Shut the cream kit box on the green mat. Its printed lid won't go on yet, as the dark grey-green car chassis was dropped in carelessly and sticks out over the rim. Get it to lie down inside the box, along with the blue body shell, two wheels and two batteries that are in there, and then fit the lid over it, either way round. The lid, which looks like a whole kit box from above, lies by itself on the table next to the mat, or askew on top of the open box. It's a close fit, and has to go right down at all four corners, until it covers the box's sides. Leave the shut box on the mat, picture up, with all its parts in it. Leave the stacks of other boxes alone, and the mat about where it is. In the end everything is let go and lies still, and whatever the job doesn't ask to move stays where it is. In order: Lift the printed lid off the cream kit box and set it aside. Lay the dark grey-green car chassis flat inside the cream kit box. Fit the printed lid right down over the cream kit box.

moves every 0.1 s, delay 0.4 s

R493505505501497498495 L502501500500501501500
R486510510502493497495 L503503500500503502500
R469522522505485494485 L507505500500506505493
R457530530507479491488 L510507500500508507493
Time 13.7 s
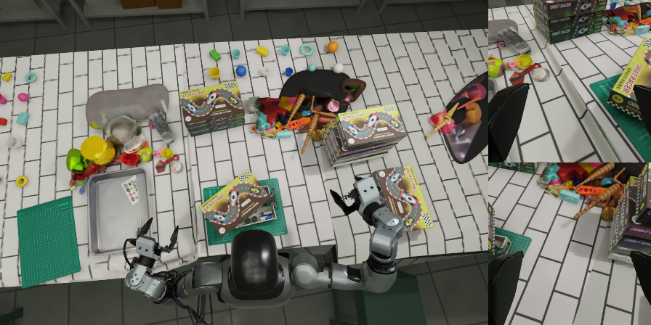C573 R575698299465559573590500543082e588693234 L439721275532526591595498468082e441742219

R445537537508474489480 L514510500501511509488e511502484
R441539539509472489486 L518513500501514511491e512501481
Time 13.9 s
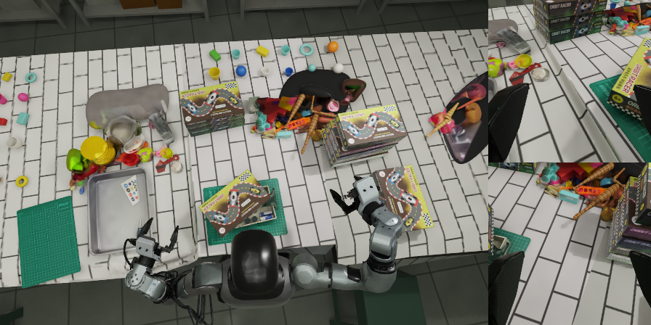C573 R574699300464559572589498545078e588693234 L440721275532526591594498467082e441742218

R445535532510471489482 L522513500502518512486
R452529523512471489489 L522512501503519513490
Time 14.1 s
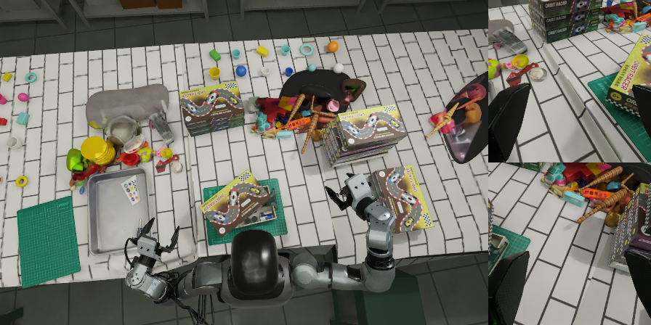C573 R568704305460559570584492554067e588693236 L441723275535527590593501463076e442743217

R462522511514470487489 L522514500502518514486
R469518501514469487494 L520516500501517515490e506496488
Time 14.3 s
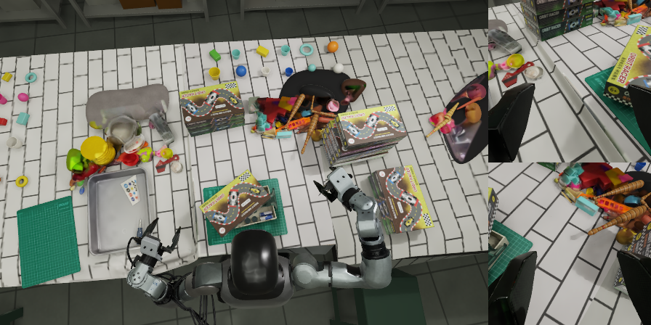C573 R558712312453560564572484567054e588691240 L444726275540530587590506457068e444743214

R473514494514468487491 L521516500501517515485e504493486
R474514492514468486494 L522515500502518514490
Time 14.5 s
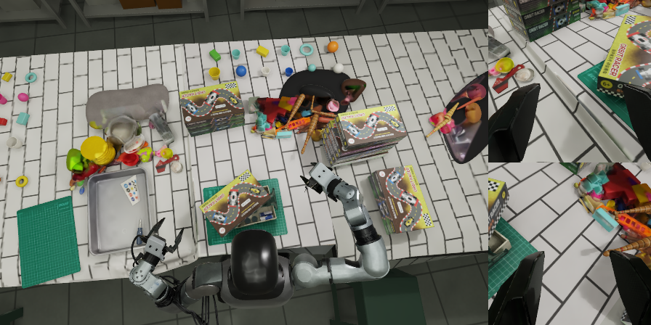C573 R549719317446561558558477578044e587690246 L448727275548530582584513447060e446744212

R474514491514468486492 L522513501504519513486
R475514491513468486494 L521516499502518514490
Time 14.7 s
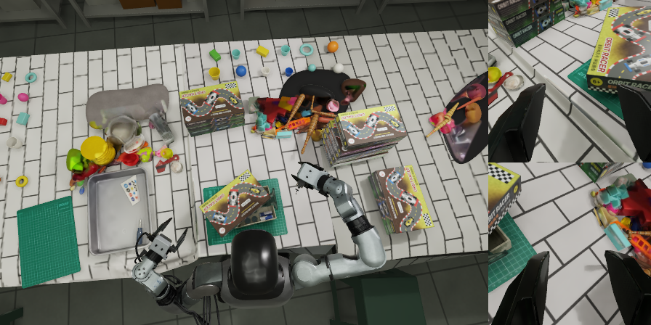C573 R543724317440562551540468586039e586690250 L451730274553534578577519439051e447743211

R475514491513468486491 L520516499501517514486e497491494
R476515491513468486494 L520516499501516513491e495488492
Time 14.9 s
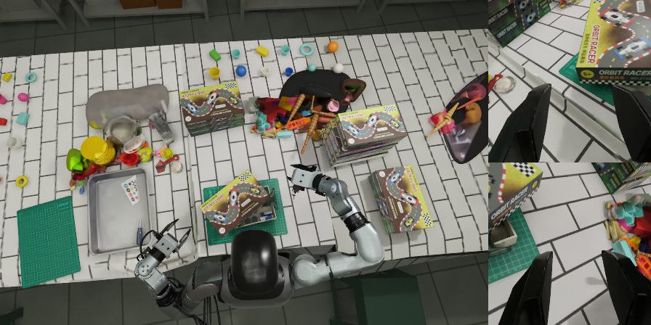C573 R539727316436564543521460589034e586691253 L455733274558538572568526431042e447743209

R477514492513470487492 L517513500502515511490
R479514493512472487495 L514509501503512509494
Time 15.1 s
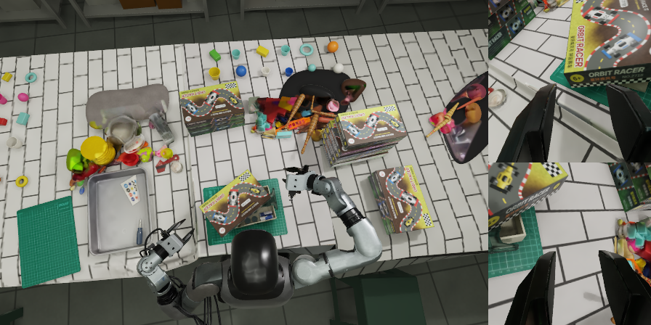C573 R534731314434567535500453588029e584691256 L458736274563541566558531425033e448743209

R484509495510478490495 L509507500502508507494e494489496
R489504497508484493500 L507505499501506506500e493485493
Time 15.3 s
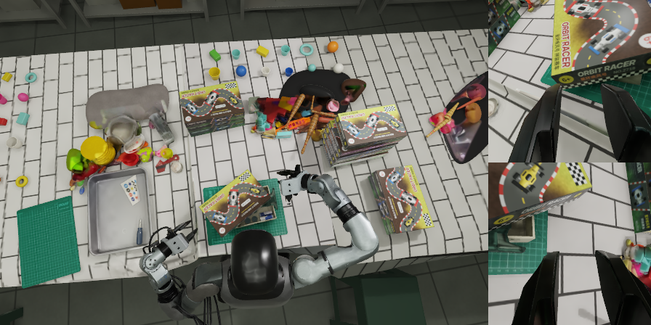C573 R530735312434570526479449583024e583692260 L462739273566546560548535420025e447741208

R495498500505492497500 L505502500501504504500
R497496502504497499500 L503498501502502501500
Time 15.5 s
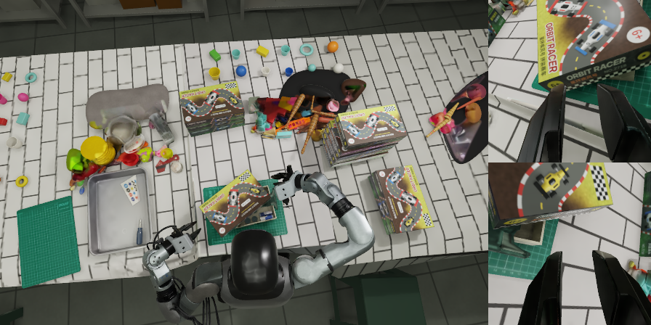C573 R526738310436574519460447575020e581693264 L464741273568548556541539417020e446740207

R499494502 L502498500
R498494502 L501498500
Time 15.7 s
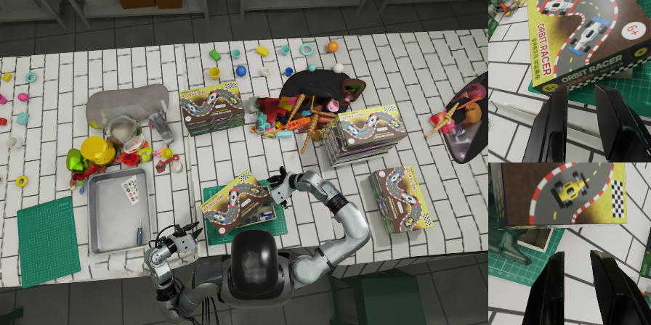C573 R524741309438577515449447568018e579693266 L465743273567552553536540416018e445738207

R498494502 L501498500
R498494503 L501498500
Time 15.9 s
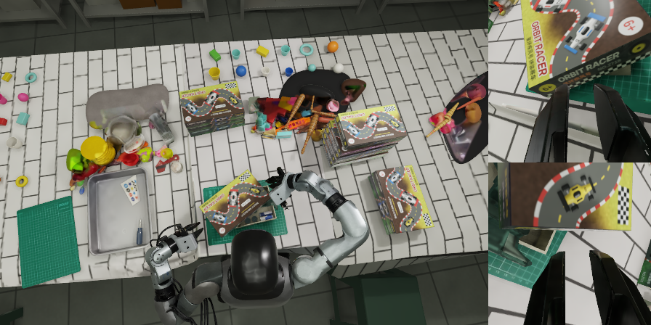C573 R524741309439578514447446566018e579693267 L466743273567552553535541416018e445737206

R498494502
R499495502
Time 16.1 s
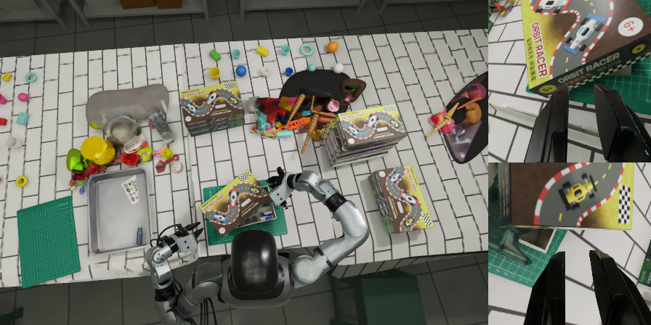C573 R524741309439578514447447566018e579693267 L466743273567552553534541416018e445737206

R499497501
hold
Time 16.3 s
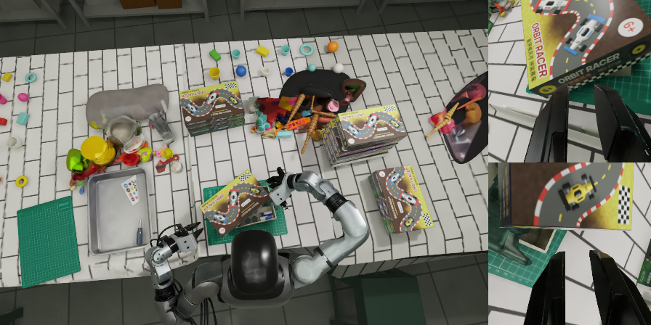C573 R524741309439578515447446565018e579693267 L466743273568551553535541416018e445737206

hold
hold
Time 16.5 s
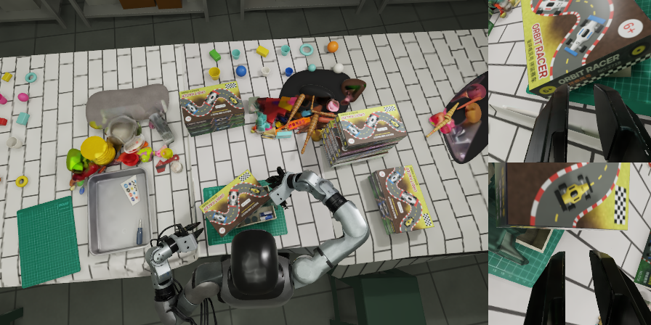C573 R524740310439577515447445565018e579693267 L466742273568551553535541416018e445737206

hold
R499506499 L502507502
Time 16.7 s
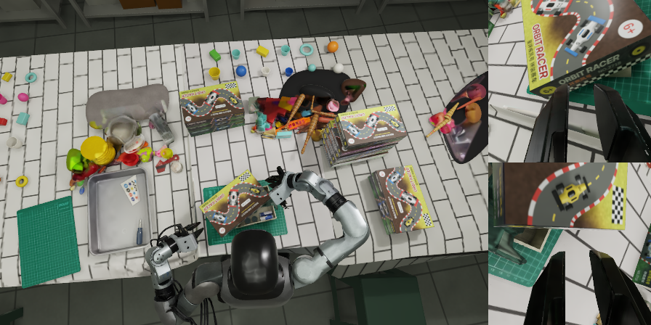C573 R524739310438577516447445564018e579693267 L466742273568551553534541416018e445737206

R498512499 L504513503
R497521497501500500500 L506521506
R496527495 L508526507e502500498
R494523491 L511521509e498497499
R491516488 L513515509
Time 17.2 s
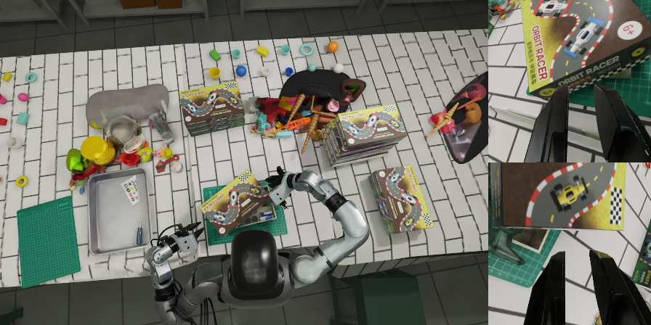C573 R523740310438577516448444564018e579693267 L467743273569551552534541416018e445737206

R492509485 L515506509
R493506484 L515503508
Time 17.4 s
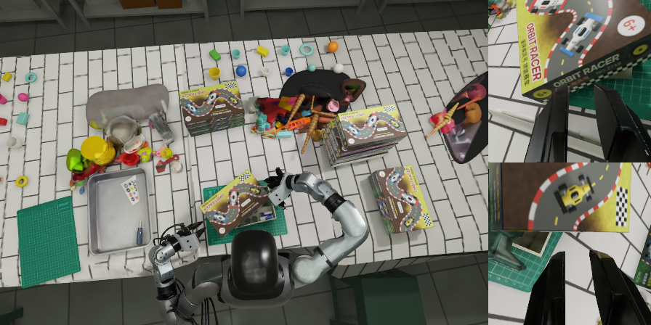C573 R522745309438576517448443564018e579695268 L469748275568551553535541416018e445737206

R495503487 L512501505
R492502486498497501500 L509500502
